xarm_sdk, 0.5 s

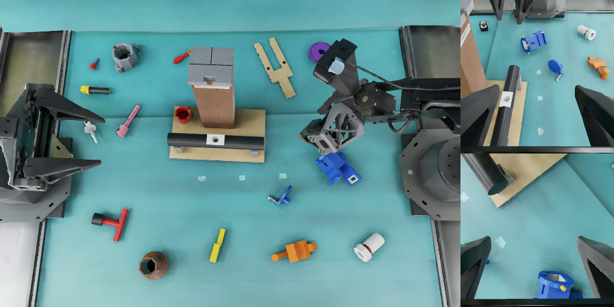R 76 -150 149, 16 48 -86, 76 -61 -21, 67. L 0 211 292, -1 -97 -24, -100 0 0, 60. Camera -158 -3 784, 26 2 -96, 0 -100 -2
right.set_servo_cartesian([75.6, -150.1, 148.9, -166.5, -27.7, 44.7])
right.set_gripper_position(850)
left.set_servo_cartesian([-0.4, 210.7, 291.5, 179.7, -76.1, -90.0])
left.set_gripper_position(756)

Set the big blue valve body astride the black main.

right.set_servo_cartesian([39.9, -186.2, 78.8, -195.6, -3.2, 39.5])
left.set_servo_cartesian([-0.1, 209.4, 300.1, 180.9, -76.9, -91.2])
left.set_gripper_position(754)
